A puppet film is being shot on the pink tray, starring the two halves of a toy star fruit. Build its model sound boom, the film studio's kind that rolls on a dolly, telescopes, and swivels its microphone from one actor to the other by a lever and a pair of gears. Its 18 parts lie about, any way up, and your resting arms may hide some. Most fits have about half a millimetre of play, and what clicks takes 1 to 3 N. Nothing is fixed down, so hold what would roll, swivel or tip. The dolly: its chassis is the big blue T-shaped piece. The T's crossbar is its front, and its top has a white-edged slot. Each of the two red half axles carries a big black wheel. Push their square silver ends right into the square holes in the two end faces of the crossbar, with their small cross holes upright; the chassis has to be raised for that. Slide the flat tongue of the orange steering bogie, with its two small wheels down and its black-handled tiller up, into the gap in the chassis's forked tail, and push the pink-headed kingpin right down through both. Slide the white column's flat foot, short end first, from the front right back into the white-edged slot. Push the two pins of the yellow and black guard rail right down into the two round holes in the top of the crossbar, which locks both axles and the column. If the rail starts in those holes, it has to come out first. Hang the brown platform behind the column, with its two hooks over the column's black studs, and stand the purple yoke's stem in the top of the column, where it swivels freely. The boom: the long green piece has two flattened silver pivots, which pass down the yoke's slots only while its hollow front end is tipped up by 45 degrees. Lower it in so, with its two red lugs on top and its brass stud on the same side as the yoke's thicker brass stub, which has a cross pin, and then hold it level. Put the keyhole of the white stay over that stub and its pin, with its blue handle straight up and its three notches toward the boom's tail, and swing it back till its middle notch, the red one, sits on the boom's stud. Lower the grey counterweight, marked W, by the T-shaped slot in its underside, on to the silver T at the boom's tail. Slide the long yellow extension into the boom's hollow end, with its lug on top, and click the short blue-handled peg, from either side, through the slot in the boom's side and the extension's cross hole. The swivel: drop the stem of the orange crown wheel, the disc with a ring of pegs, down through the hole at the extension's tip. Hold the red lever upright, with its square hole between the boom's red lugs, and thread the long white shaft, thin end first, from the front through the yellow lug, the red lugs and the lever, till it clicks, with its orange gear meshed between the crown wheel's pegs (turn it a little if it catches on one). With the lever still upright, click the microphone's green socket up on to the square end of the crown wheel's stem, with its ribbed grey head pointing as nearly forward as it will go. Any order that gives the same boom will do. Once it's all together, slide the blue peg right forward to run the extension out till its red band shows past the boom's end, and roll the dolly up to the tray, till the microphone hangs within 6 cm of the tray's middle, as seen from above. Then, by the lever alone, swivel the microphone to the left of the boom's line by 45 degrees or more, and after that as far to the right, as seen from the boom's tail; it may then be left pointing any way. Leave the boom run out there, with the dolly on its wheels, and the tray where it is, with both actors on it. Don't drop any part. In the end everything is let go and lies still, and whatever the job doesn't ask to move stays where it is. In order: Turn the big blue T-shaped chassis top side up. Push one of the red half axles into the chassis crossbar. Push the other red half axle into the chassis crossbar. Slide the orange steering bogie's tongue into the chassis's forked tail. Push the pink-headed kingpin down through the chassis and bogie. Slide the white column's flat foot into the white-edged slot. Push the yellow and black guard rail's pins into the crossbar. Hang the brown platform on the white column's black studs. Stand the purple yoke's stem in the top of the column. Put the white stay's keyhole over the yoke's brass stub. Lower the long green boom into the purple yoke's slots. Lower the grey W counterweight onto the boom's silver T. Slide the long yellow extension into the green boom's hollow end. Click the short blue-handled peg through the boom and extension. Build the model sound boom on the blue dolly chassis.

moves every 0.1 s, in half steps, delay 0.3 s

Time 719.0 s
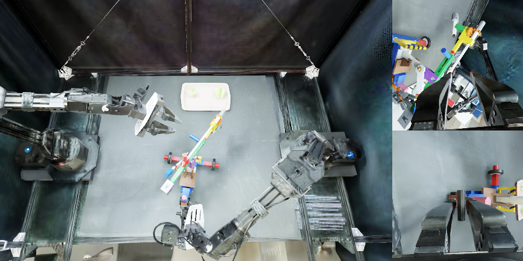C566 R487725279457570557511441580011 L485680336584554501548423541031

R500498515497522501490 L482510505541500481500
R506500522497510501490 L485512504536498487500
R509500530 L487514505529494493500
R514500534498498499490 L489516506521492496500
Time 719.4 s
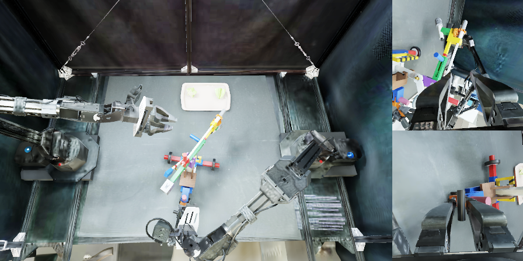C566 R485725280468570564525441577011 L482678337592537510535409523031

R513500532 L491518505516492498500
R514500534498498499490 L491520507518494499500
R515500535497498501490 L491520507522494499500
R515498537497496501490 L489518506526494500500
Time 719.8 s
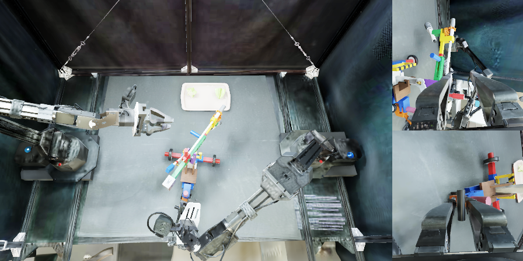C566 R487726284469570565526441576011 L480677337595527517527404506031

R514498532 L489518504523494501500
R514500534498498499490 L492518503523494503500
R513500536 L491518505524494504500
R516500539498498499490 L489520506524492504500
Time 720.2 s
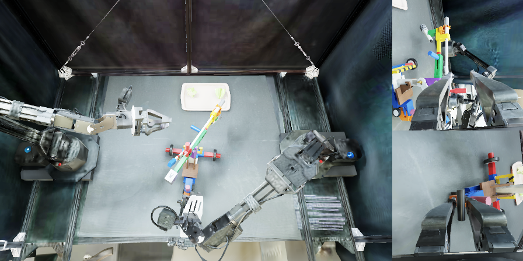C566 R488726288467570564524441577011 L479676338595522522524403495031

R513500536 L491520507523492503500
R514500534497498501490 L491518505524492506500
R515502537500496500490 L491520505525492507500
R514500539 L491524505526492509500
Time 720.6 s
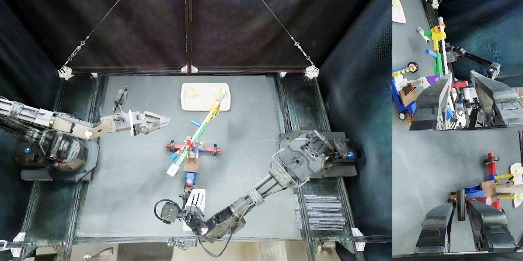C566 R490726294466570563522441578011 L477675338594517529522404482031

R515500537498498499490 L492524503523492508500
R515502537 L493526506524492510500
R515502537497498501490 L492526503526490511500
R514500539497496501490 L491526505527490514500
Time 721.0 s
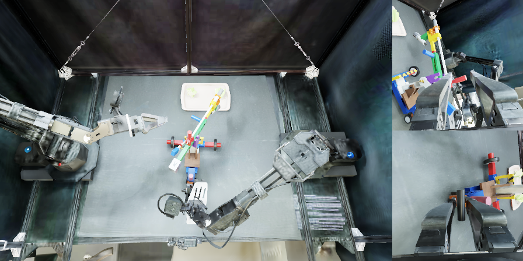C566 R492726299464570562520441578011 L476674338593512535523407471031

R514502534 L492524503523490512500
R515502537498498499490 L494522504523490512500
R513500536500496500490 L494518504523490512500
R516502539 L495518502525490513500
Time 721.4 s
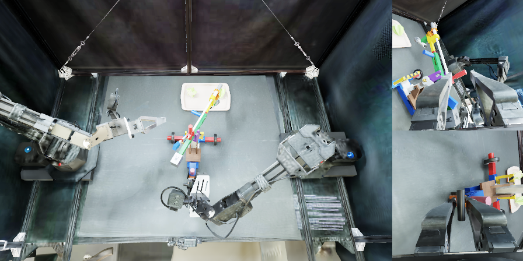C566 R493726304462570561518441579011 L474673339591510541528413460031

R513502536498498499490 L497516503523490512500
R515502537498498499490 L497512503523490512500
R515502537 L497510501523488512500
R514502539500496500490 L497512501522488514500
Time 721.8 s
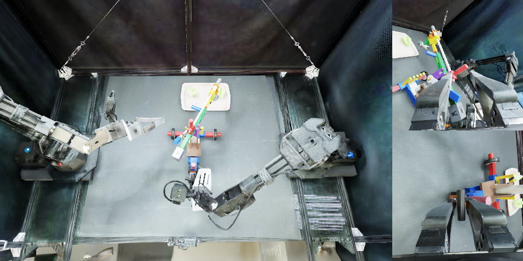C566 R494726308460570560516441579011 L473674339588509547533419453031

R514504534 L497510501520490513500
R514504534498496499490 L497510503524486515500
R514504532 L497510503529484519500
R513502530 L496510500525486517500
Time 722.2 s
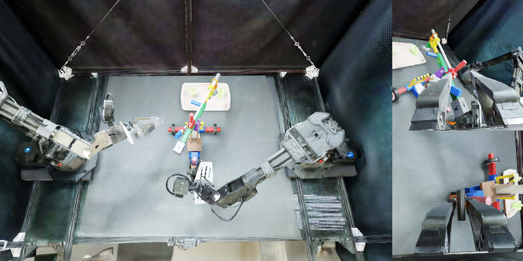C566 R495726314459570559514441580011 L471674340584507554541427445031

R512504527500498500490 L495510502523484517500
R513504525 L497508503523484517500
R512502523 L497510501523484518500
R511504520 L498510499518488514500
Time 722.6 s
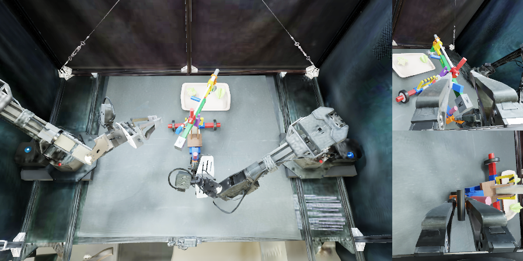C566 R496726318458570558512442580011 L470673340579506561550437441031

R510504513 L496508500521484518500
R510504507 L493506501526480524500
R509504504 L493506501529474530500
R509502504 L490506502529472530500
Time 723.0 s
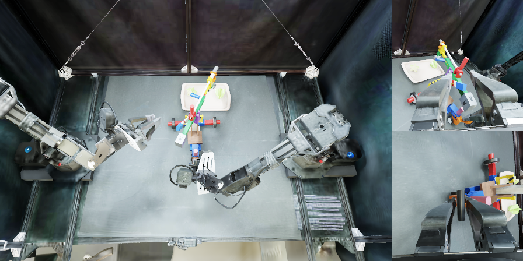C566 R497726322456569557511441580011 L469673341572505569561449440031

R507504503 L490506502526470531500
R507504503 L490506502524468530500
R506504501 L495508502515478522500
R504502502 L495506502515478522500
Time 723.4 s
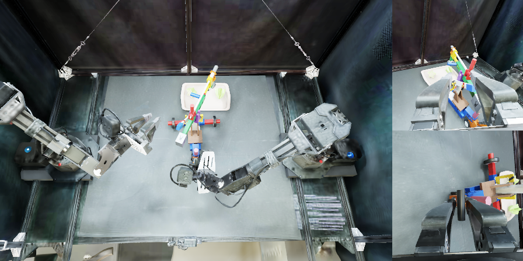C566 R497726322456569557511441580011 L467672341560505580577469444031

R504504502 L493504501515474526500
L491504501514478523500
L491506501509486515500
L491504501507492509500
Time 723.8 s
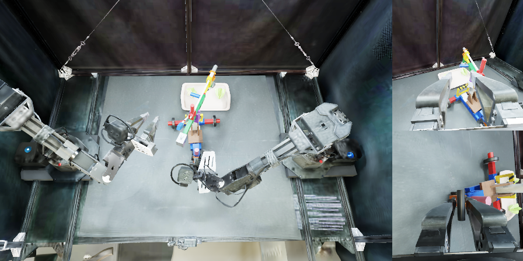C566 R497726322456570557512442580011 L465671342547505588588484454031

L493504501506494507500
L491502501506494507500
L493502501506494507500
L496504500506496507500
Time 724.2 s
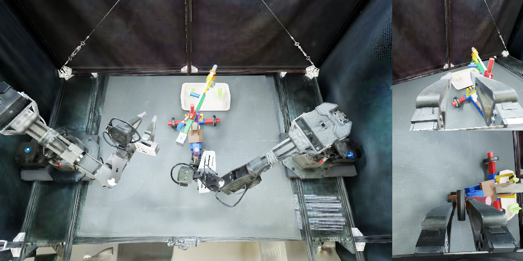C566 R497726323456570557512442580011 L463671342539506592592492462031

L498504499506498507500
L501506498505500504500
R502502496 L503506499
L503506499
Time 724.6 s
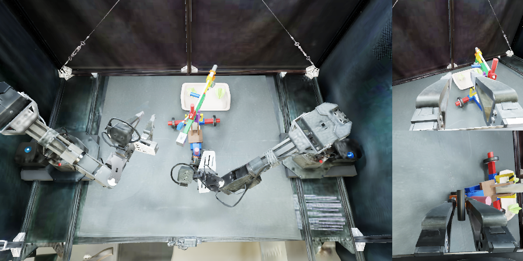C566 R497726323456570557512442580011 L462670342536506593593495464031

L503506499
L503506499
hold
hold
hold
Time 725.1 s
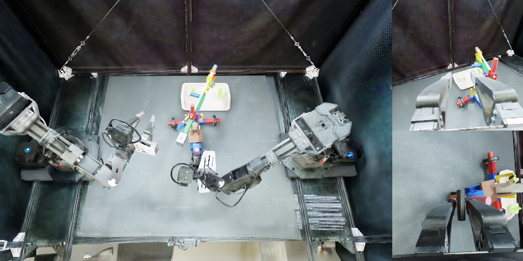C566 R497726323457570557512442580011 L462670342536506593593496464031

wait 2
R500502500501498498519
R498500499500498500519
R497498501500498500515
R494496499
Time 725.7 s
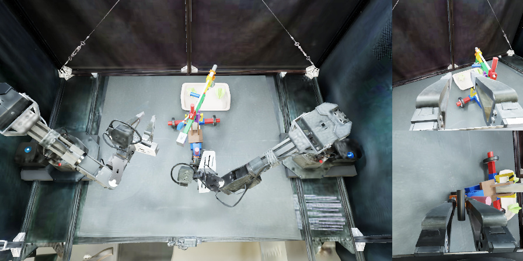C566 R498726323457570557512442580012 L462671342536505593593497464031

R494496499
R496496500
R496496500
R500490496 L512502503
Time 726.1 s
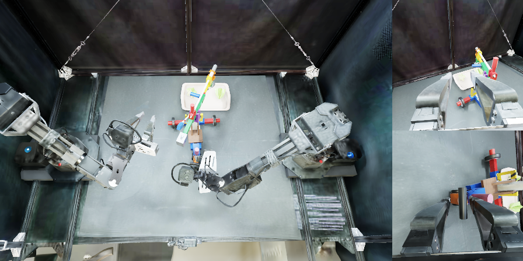C566 R498726323458571557512442581029 L462671342536505593593497464031

R505486489 L523506501
R508480486 L533508504
R511476481 L536506507
R510472478 L535504509
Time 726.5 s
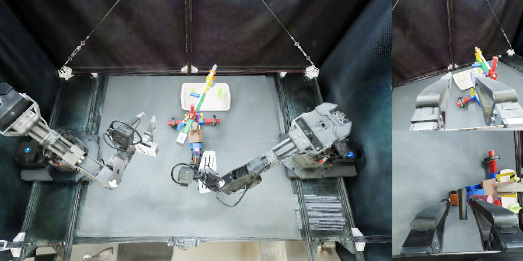C566 R498726323457570557511442580029 L462671342536505593593497464031

R506478485 L525500507
R506480487 L527500507
R506478487 L532502507
R508478486 L535504509
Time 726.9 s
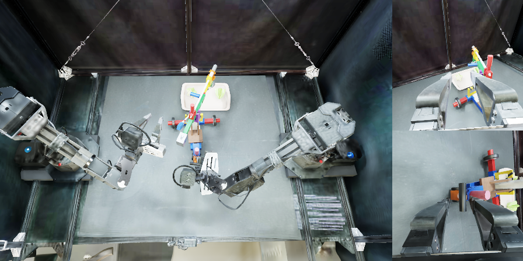C566 R500724321458570557510441580029 L467673342537504593593499463031

R507478483 L537504510
R508480486 L538502508
R507478483 L537502510
R506476485 L535502509
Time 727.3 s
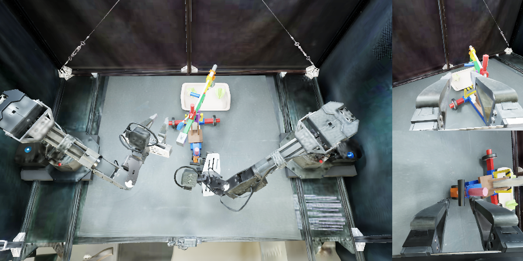C566 R501722319458570557511441580029 L472675343537504593593499463031

R506478485 L534502508
R507478488 L534502508498500495500
R508478492499500502500 L535500511
R511476494 L536500511
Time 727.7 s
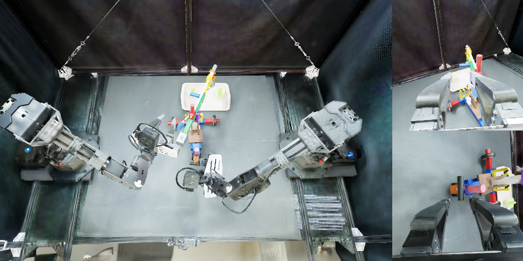C566 R503720317458570557510441580029 L478677343537505593593499463031

R512478497502498501500 L536500511
R514480497 L536500513
R515482496 L536500511
R514482497502500501500 L535500511
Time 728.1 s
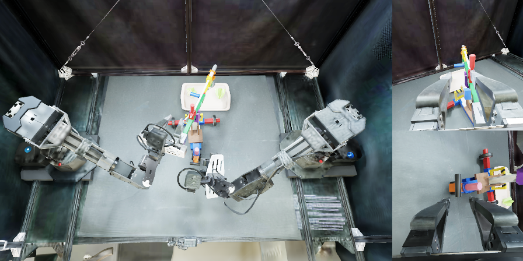C566 R504717317457570557511441580029 L483678344537504593593498463031

R519480502506498502500 L527496514
R523478508510496502500 L522494514
R524474510510496502500 L518492514
R526474511510496502500 L517492516
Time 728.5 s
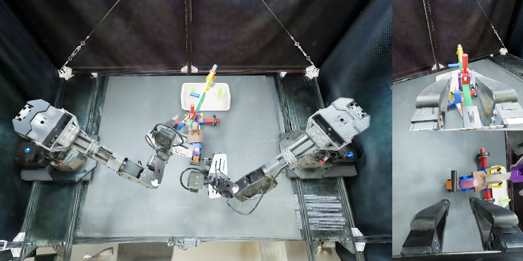C566 R506715317457569558510440579029 L489680345537504593593497463031

R525476513511496500500 L516492518
R525476513511496500500 L517492516
R524478515513496501500 L512490512
R523478517512496503500 L507488509
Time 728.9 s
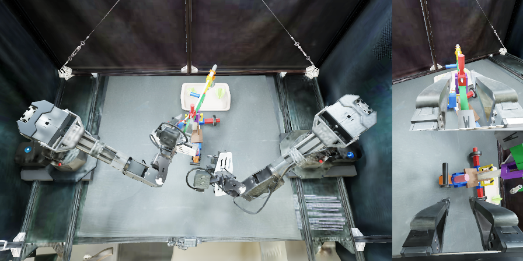C566 R510711319455565561509435575029 L492681346537504593593498463031

R525480517513496501500 L503486508
R524480519513496501500 L503488508
R524480519513496501500 L503488508
R524480519513496501500 L503488508
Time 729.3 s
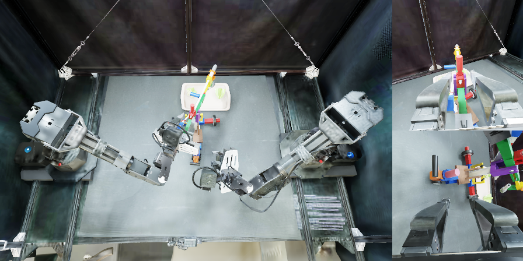C566 R514708321454561564507430571029 L493681347537504593593498463031

R524482519511496500500 L501488507
R519486512508496501500 L501492503
R519490517508496501500 L500494500
R521492522511496500500 L500494500
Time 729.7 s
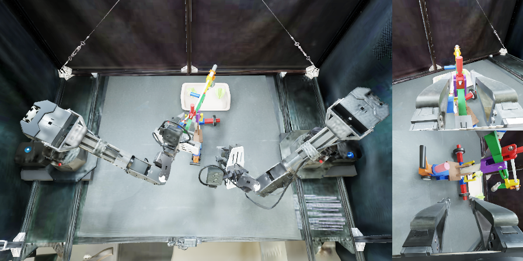C566 R518705325452556568506425566029 L493681347537505593593497463031

R522492525513496501500 L500494500
R522490525513496501500 L500496500
R523490523513496501500 L499496502
R520492519511496500500
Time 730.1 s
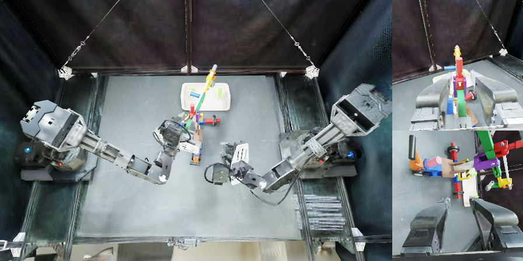C566 R521703328450552570504421562029 L493680348537505593593497463031

R518500523511496500500
R518502525511496500500
R516504529513496501500
R517506531513498501500
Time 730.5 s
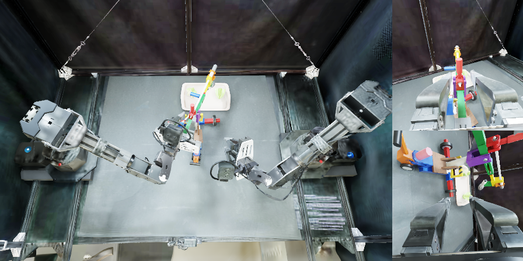C566 R525701333449547572503417556029 L493680348537505593593496463031

R516506529511498500500
R513510532510500502500
R510514533510498502500
R510520533513498501500
